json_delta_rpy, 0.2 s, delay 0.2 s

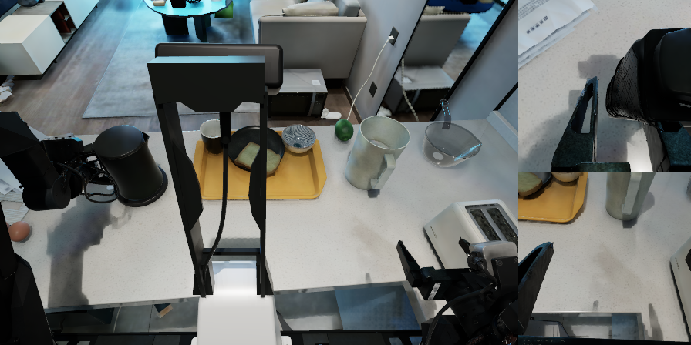R 139 -331 266, 94 1 -33, 2 -100 5, 101. L 419 441 130, 72 38 -58, 40 -91 -9, 30. Camera -51 -24 708, 62 -1 -78, 0 -100 2

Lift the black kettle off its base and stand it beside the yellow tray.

{"left": {"position": {"x": 0.5, "y": -0.4, "z": 5.5}, "grip": 0.00}}
